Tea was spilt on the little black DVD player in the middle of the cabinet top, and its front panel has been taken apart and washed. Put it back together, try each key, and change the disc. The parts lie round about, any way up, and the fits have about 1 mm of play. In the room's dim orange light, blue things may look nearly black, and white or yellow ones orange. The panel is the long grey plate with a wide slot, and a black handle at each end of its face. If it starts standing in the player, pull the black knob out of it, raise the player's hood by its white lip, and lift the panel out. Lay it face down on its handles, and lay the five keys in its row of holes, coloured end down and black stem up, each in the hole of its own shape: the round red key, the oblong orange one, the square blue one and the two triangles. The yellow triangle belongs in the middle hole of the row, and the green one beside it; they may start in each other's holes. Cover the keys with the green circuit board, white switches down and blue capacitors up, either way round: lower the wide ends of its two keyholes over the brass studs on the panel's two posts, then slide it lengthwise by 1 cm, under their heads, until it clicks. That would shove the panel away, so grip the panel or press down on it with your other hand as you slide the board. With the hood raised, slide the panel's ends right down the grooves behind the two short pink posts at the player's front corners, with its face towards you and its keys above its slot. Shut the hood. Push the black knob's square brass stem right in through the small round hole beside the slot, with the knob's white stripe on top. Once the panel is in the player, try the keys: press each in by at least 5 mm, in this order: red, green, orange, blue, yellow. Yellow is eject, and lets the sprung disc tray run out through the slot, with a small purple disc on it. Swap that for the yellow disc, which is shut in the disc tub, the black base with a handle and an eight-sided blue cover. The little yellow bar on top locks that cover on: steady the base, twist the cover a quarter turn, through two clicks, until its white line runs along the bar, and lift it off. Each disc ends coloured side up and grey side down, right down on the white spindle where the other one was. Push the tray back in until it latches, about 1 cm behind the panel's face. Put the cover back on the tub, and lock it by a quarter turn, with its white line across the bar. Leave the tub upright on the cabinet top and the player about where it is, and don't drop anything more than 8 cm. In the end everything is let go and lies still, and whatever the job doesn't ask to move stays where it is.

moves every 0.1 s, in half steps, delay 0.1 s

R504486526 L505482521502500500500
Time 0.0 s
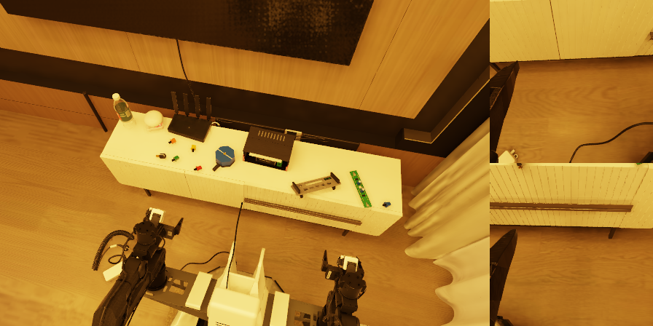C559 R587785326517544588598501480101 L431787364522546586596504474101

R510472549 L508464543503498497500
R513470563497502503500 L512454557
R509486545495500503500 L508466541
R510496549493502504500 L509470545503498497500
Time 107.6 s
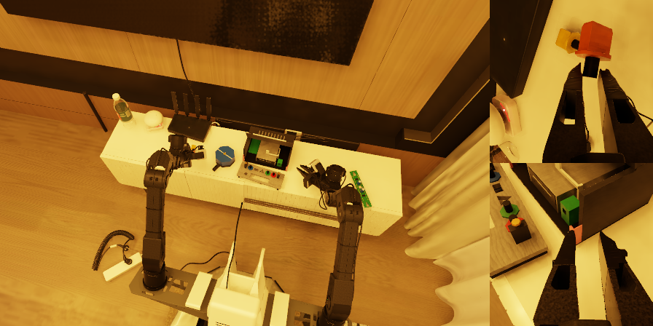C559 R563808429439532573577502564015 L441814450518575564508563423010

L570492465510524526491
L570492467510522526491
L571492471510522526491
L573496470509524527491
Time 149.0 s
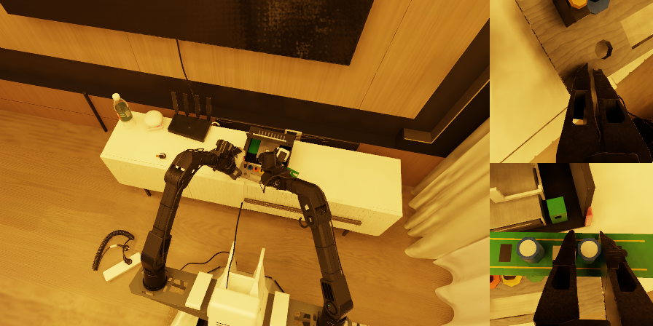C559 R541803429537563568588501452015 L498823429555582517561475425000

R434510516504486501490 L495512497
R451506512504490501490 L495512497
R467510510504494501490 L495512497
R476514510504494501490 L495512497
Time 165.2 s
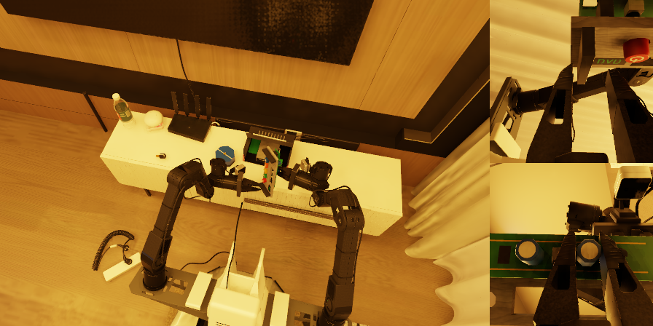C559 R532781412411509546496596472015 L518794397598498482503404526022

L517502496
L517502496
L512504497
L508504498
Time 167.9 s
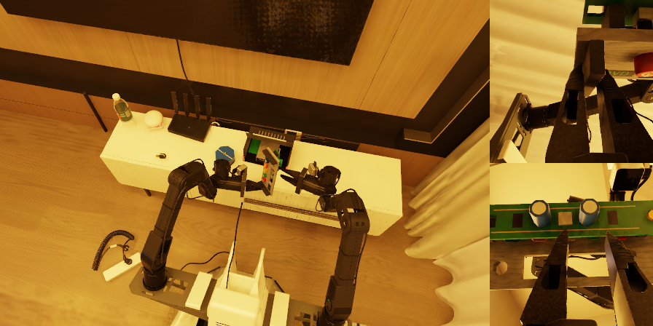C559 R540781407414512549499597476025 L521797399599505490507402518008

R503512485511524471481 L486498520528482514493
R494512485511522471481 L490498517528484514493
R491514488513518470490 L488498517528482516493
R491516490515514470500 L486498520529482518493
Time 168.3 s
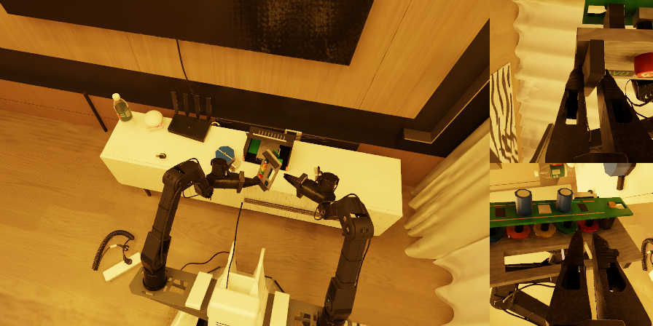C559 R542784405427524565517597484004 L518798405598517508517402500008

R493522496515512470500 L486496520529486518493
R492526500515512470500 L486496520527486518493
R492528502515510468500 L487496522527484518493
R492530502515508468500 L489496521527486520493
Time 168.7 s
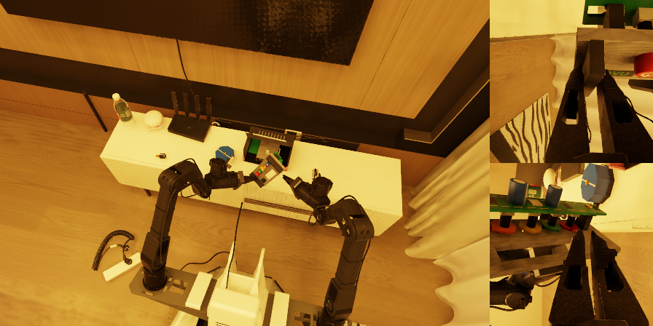C559 R541786405440529575538592494003 L514800410592529525533407485008

R493534504514506466500 L491498521526488523493
R493536506514504466500 L491496523526488523493
R494536508512504466500 L491492523526488521493
R494538508512504466500 L490490525526488521493
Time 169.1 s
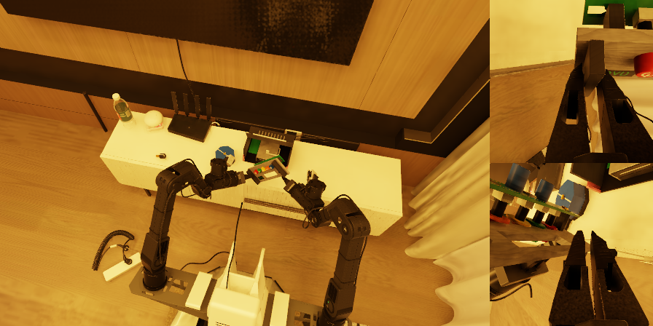C559 R541791407451532581559581503003 L511802415583540540552419474008

R494536510512502466500 L490492525524488523493
R495536512512502464500 L492494527525488525493
R496536515512504464500 L493494524523490525493
R496536515512504464500 L493494524521490526493
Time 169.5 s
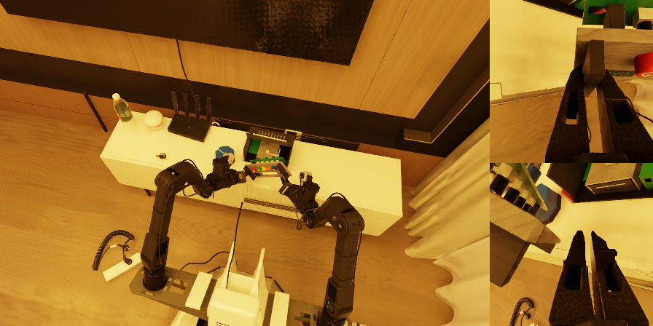C559 R540796410461534586578562510003 L507803420569547554569436468008

R496536515512504464500 L492494527521490528493
R496536515512504464500 L494494528521492528493
R496536519512504464500 L494496528519492528493
R497536523512502464500 L494498528517492529493
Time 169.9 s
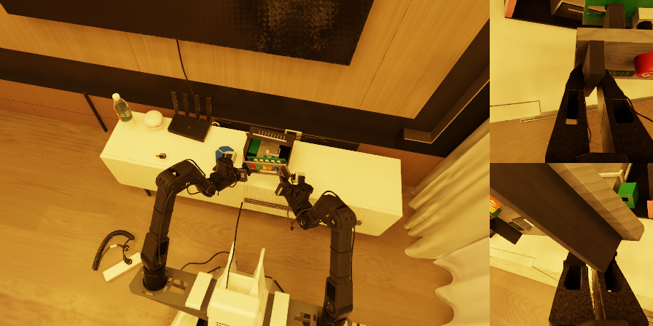C559 R540800413473534590591539513003 L504804426553553566584458466008

R499534529512504466500 L495500530515492529493
R502532534514506466500 L493502531514492532493
R504530540516506465500 L491506533512492534493
R508534541516508465500 L494506536512492534493
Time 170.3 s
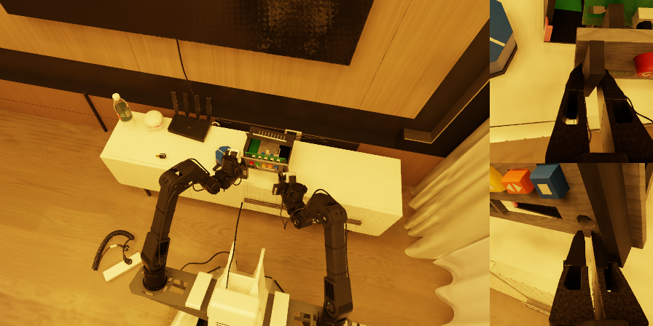C559 R540805419482530594598513515003 L500805432535556575593482469008

R509526527509508479500 L502502524509496519493
R509518510501506494500 L506504523504498507493
R507510502 L505502530503498503493
R507504502 L502498534503498503493
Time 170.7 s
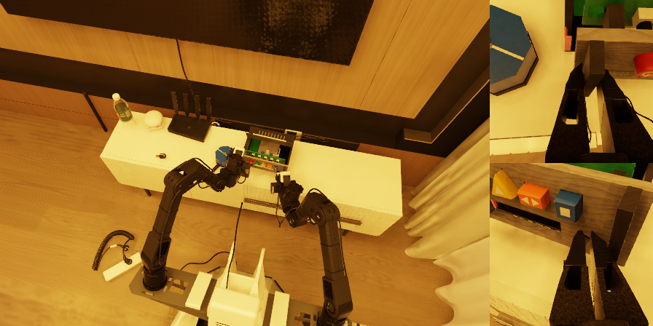C559 R540808423487526596599501513002 L500807436526558578596497471008

R507504502 L501496531
R506506501 L500496527504498501493
R506504501 L503496522
R504502499 L503496520502498501493
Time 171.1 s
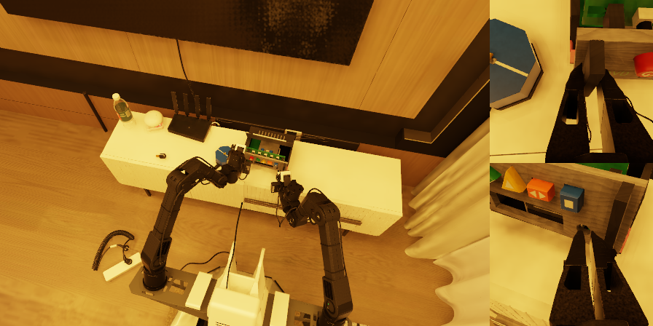C559 R540808423488526596599501512002 L500808441523558578596500472008

L503496520
L503494522504498501493
L502494518
L504494509
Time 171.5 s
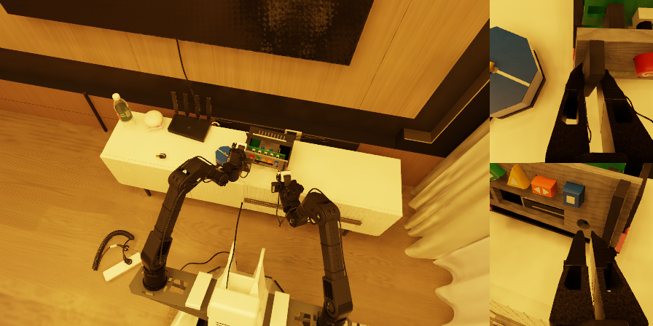C559 R541808423488526596599501512002 L500808443521558579596502473008

L503492505
L503492505
L501492506
L501492506
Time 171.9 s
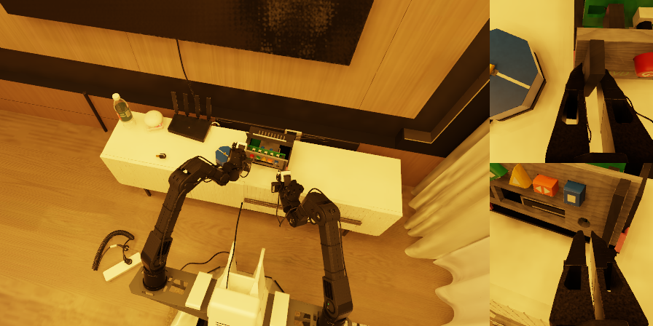C559 R541808423488526596599501512002 L500808444521557579596502473008

L501494504
L501494504
L502496501
L502496501
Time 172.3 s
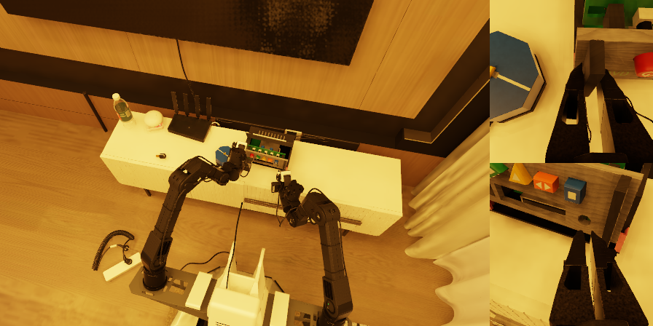C559 R541808423488526596599501512002 L501808444521557579596502473008

hold
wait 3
L504500507500500498493
L507498513501498496493
L508500515
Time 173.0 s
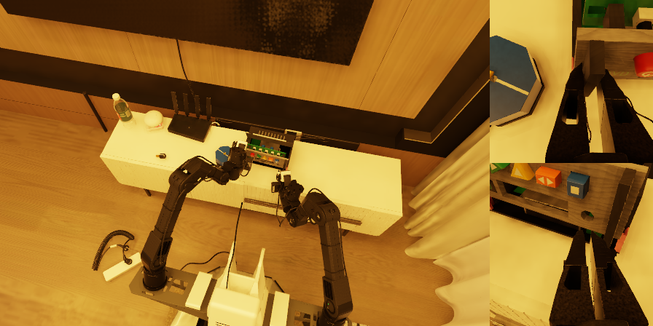C559 R541808423488526596599501512002 L501807445522556580596501473008

L504504509
L502508508
L502510508
L502512508
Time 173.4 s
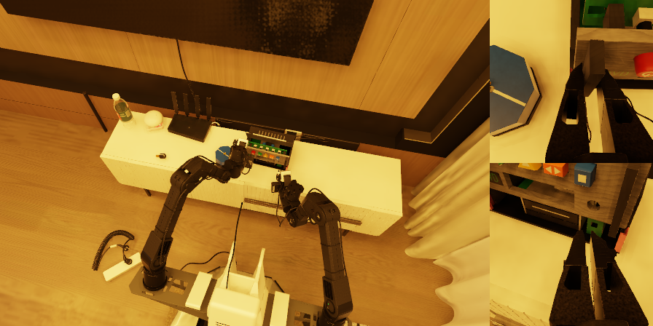C559 R541808423488526596599501512002 L502807448522555580596500474008

L501512506
L501510504
L500506500
L500504498
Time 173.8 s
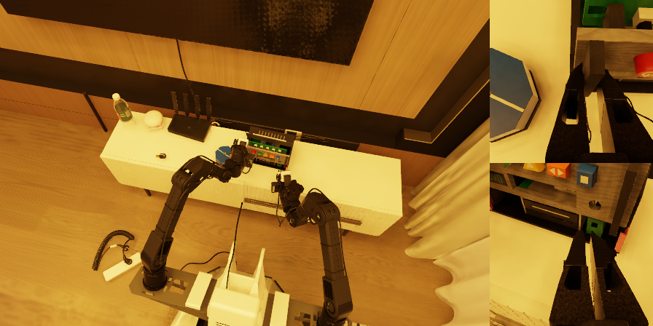C559 R541808423488526596599501512002 L503808449522555580597500474008

L500504498
L500504498
L500504498
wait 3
L500504502
L501504504502500500493
L499508502
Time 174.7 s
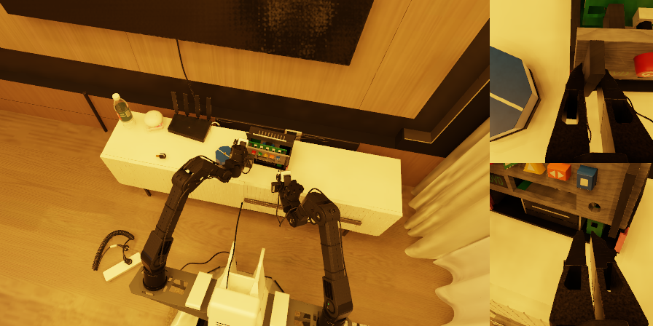C559 R541808423488526596599501512002 L503809449522556580597500474008

L499510502
L500514500
L500516500
L500510500
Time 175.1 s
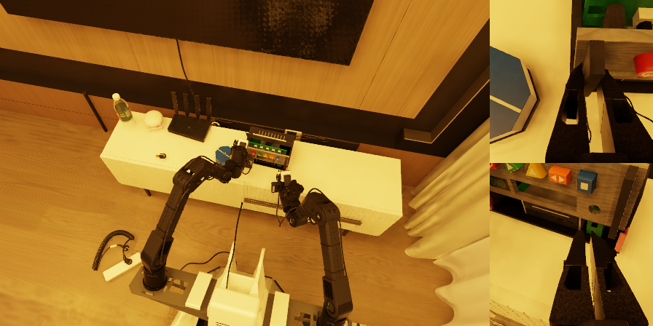C559 R541808423488526596599501512002 L503810449522555580597499474008

L498504499
hold
hold
hold
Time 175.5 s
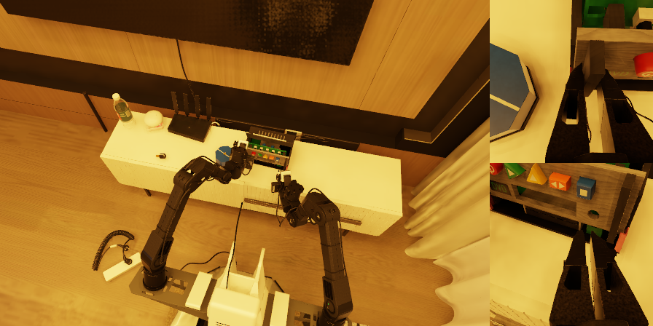C559 R541808423488526596599501512002 L503812449522555580597499474008

hold
hold
hold
hold
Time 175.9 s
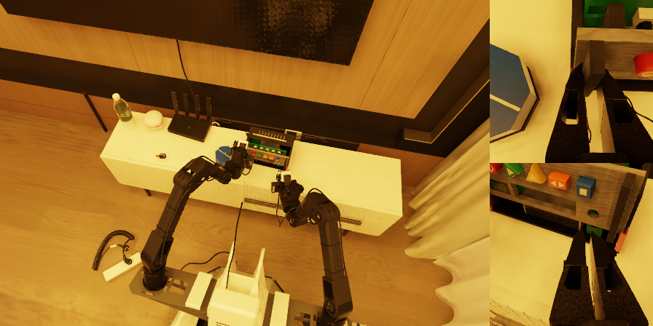C559 R541808423488526596599501512002 L502811449522555581597500474008

hold
L500508500
L500516500
L500524500
L500528498
L500520498
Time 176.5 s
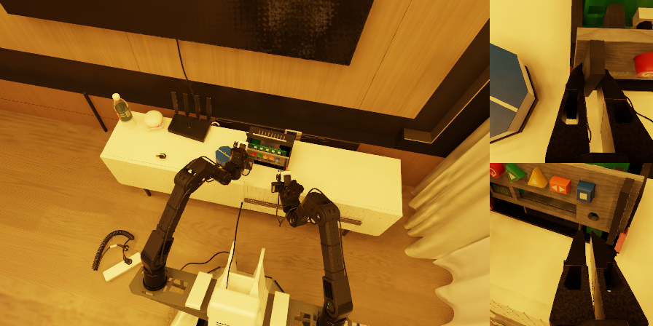C559 R541808423488526596599501512002 L503813449522555581597499474008

L500516498
L500518500
L500520498
L500518498
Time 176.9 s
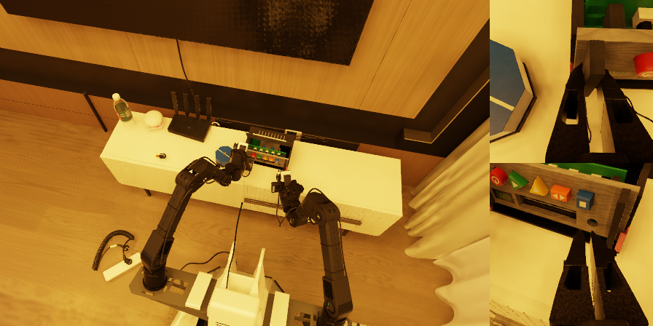C559 R541808423488526596599501512002 L503816449522555581597499474008

L500514500
L500516498
L500516498
L500512498
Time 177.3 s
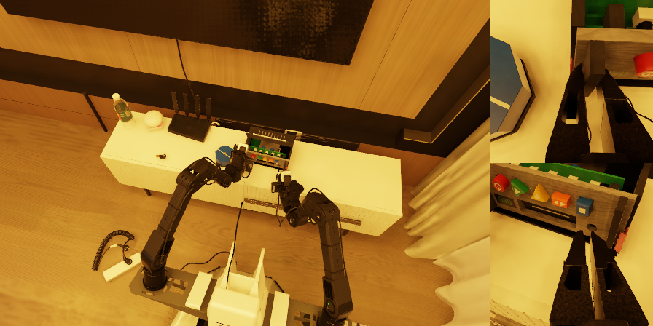C559 R541808423488526596599501512002 L503818449522555581597499474008

L500508498
L500506498
L500506498
L500506500
L500504500
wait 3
L500502498498500500514
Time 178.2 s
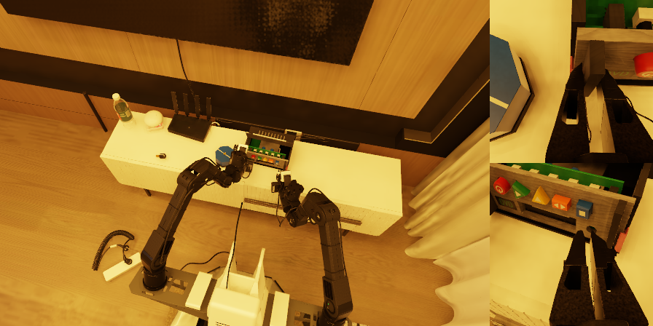C559 R541808423488526596599501512002 L503819449522555581597499474008

L500502498498500500511
L500502500500500500508
hold
hold
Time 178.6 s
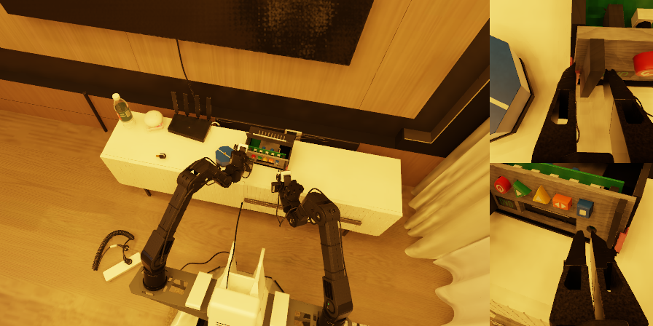C559 R541808423488526596599501512002 L503819449522555581597499474018

hold
R499474513498498500496 L496488483
R500446525 L492474465498498499500
R502426533500500502500 L489468462
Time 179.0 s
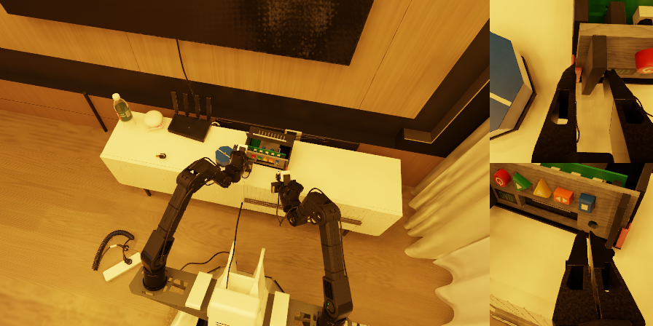C559 R540809424488530595599500513000 L501818448522555581597499475018

R506418542500500502500 L471470474495490497500
R505424546496498501500 L450480487488480495500
R504430544498498500500 L447484494487482497500
R505430548498498500500 L447486501487480499520
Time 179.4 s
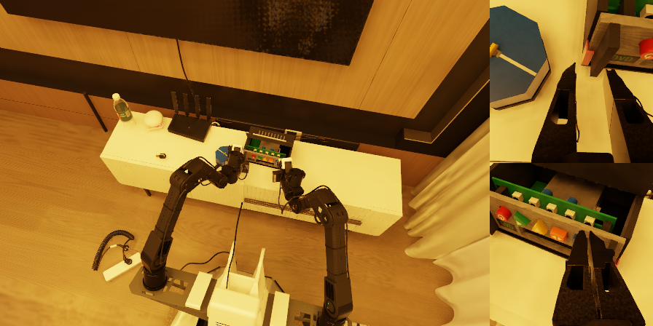C559 R541797431487533594599500514000 L496812444517558579598494483018

R504436552496496501500 L445490503487476497520
R504442550496498501500 L452492505489480497511
R508450558496498499500 L451490510489478497500
R506462567492496500500 L445492509488474495500
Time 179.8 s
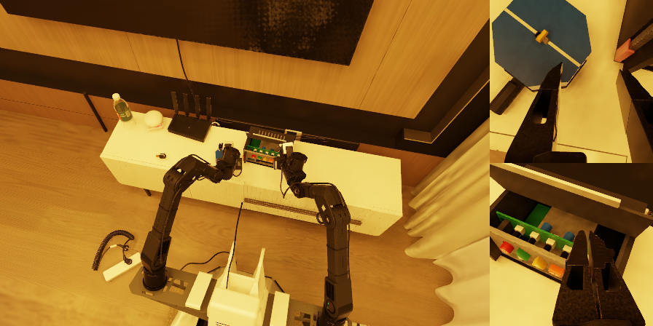C559 R541786440485537592599500516000 L486811444508565575600491498037

R506472558494498499500 L453494509491480496500
R503502555 L447494509491476498500
R495526557 L436498509487470497500
R493548547496498499500 L429498511487466497500
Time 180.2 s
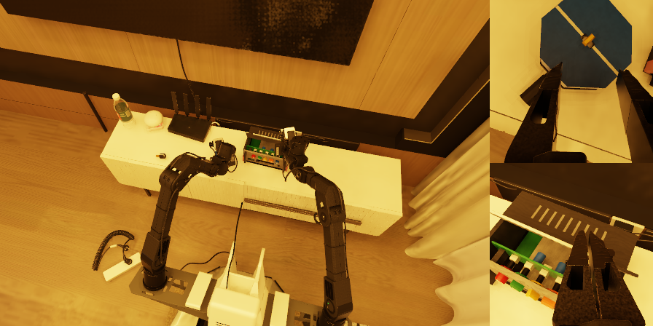C559 R542780451484539591599500517000 L476811445498571570598488516037

R491562533494498499500 L427498513489464497500
R490556492492500500500 L429500511489464498500
R486546460491500498500 L426504510490464500500
R486538442489500498500 L429504511492464500500
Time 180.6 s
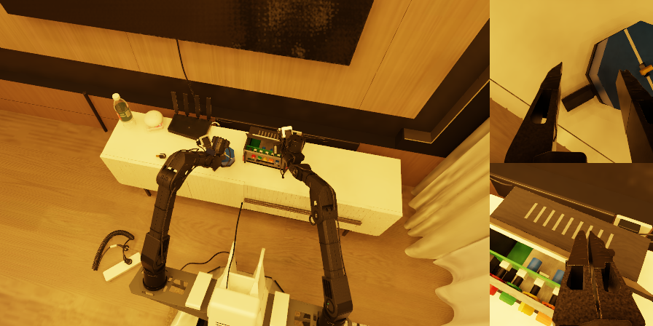C559 R541789455484541590599500517000 L462811446483577561590487541037

R484532442489498498500 L428508509492464500500
R487536448492498500500 L427506512494464501500
R491544453492500500500 L427506512494464501500
R493556461489500498500 L427508512497464503500
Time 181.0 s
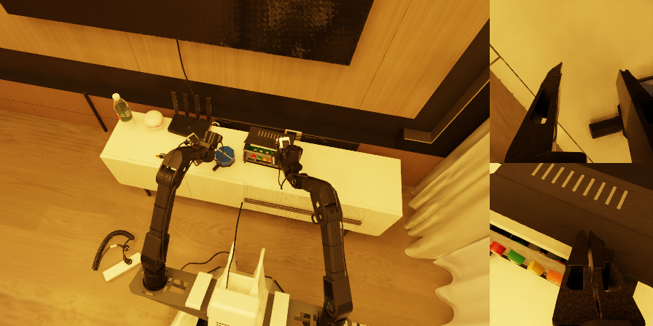C559 R539796445485546587599500517000 L449812448470580551577489563037

R492564465489498497500 L429508511497462503500
R494550477491498498500 L428510509497462505500
R497538486494498499500 L429510511498464507500
R499524494 L427514512499464506500
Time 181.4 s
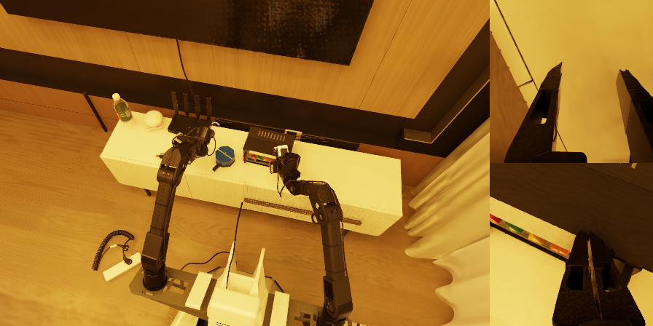C559 R538805440485551585598500517000 L435814449456581539558492581037

R497522495 L427516512499464506500
R497522495496500501500 L432518508502466508500
R497520495 L443518510502470508500
R497518497 L454516507501478506500
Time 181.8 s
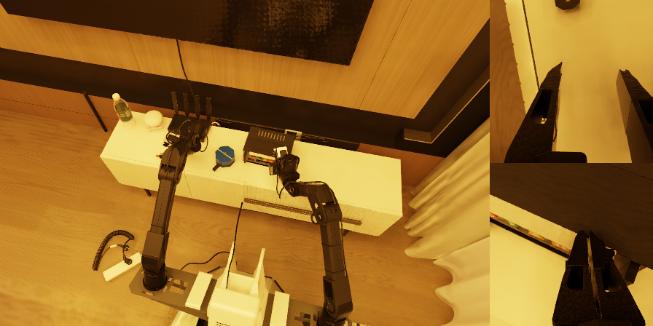C559 R538807440485551585599501517000 L422817451445579528537493593037

R499514496 L473510507501488504500
R500510498 L478508503501490504500
R500508498 L478508503501488504500
R500508498 L476510504501488504500
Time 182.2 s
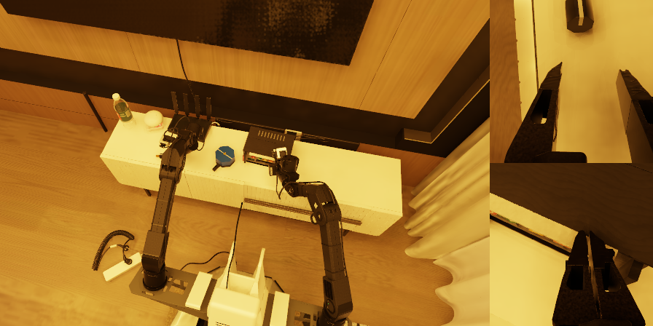C559 R538808439485551584599501517000 L416819452441577523527493596037

R500508498 L478510503501490504500
R500506498 L484506502501492504500
R500504498 L484504502501494504500
R501504498 L484506502501494504500
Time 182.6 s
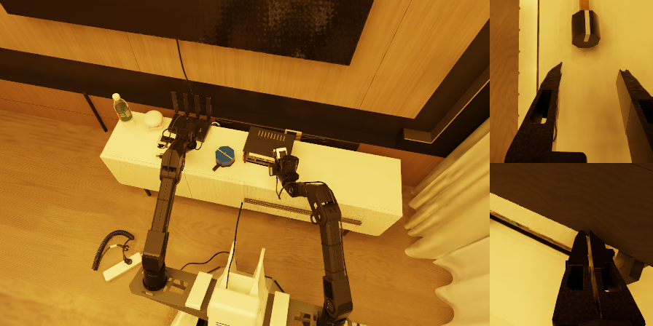C559 R538808439485552584599501517000 L413820452438576519521493597037

L482508502500492502500
L488506501500494502500
L494502501
hold
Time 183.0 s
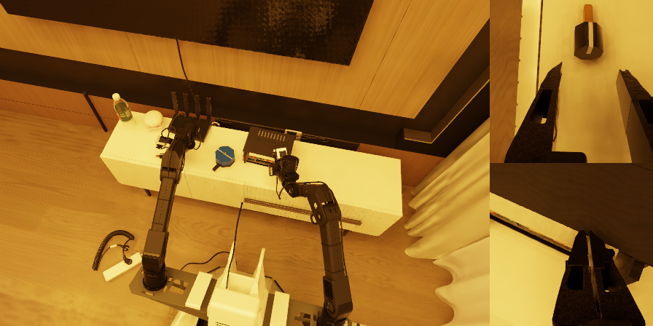C559 R538808439485551584599501517000 L410822453436575517518493598037

hold
hold
hold
L490514502
L481524507
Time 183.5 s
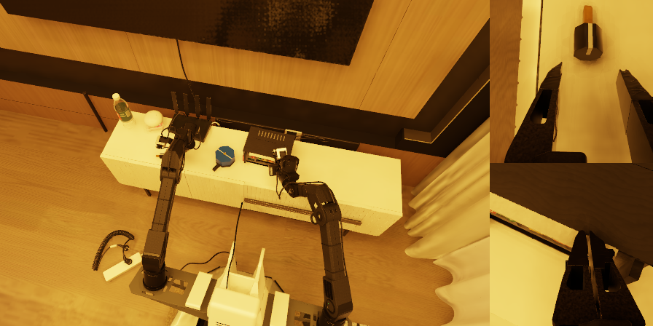C559 R538808439485552584598501517000 L410821453436575517517492598037

L479526505
L480524503
L486518503
L488516503
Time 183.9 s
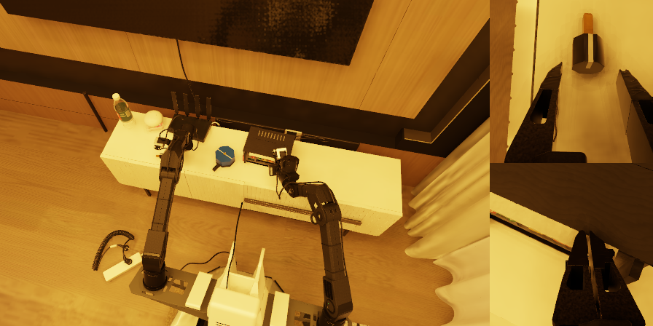C559 R538808439485552584598501517000 L407825454436575517517492598037

L488516501
L488514501
L490512500
L492510502500502500500
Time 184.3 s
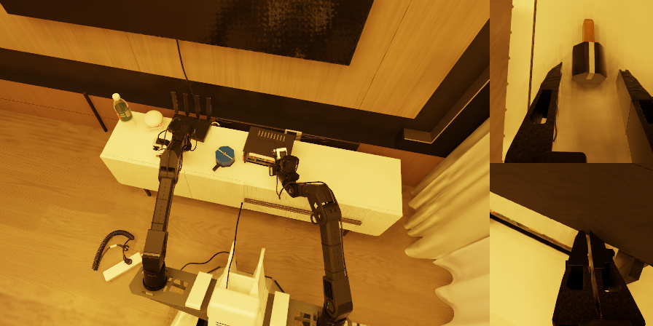C559 R538808439485552584598501517000 L405828454436575517517492598037

L494508501
L496506499500502500463
L498500500500500500463
L500498500500500500476
